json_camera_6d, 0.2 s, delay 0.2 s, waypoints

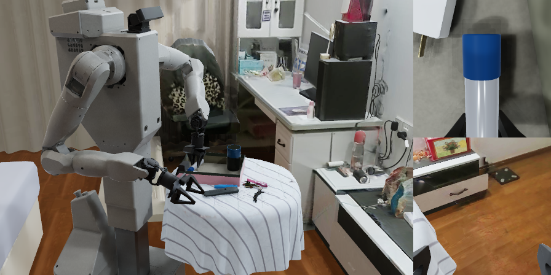R -36 218 1611, 87 46 -19, -36 32 -87, 89. L -53 133 2116, -8 98 18, -91 -15 40, 24. Camera 876, 0 -94 -34
{"right": {"position": [-0.036, 0.218, 1.611], "rotation": [0.339, -0.828, -0.446, -0.364, 0.322, -0.874], "gripper": 0.089}, "left": {"position": [-0.053, 0.133, 2.116], "rotation": [-0.415, 0.128, -0.901, -0.906, -0.147, 0.396], "gripper": 0.024}}

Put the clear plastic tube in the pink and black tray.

{"right": {"position": [-0.036, 0.217, 1.611], "rotation": [0.338, -0.829, -0.445, -0.363, 0.321, -0.874], "gripper": 0.089}, "left": {"position": [-0.057, 0.138, 2.113], "rotation": [-0.420, 0.120, -0.900, -0.904, -0.147, 0.402], "gripper": 0.033}}
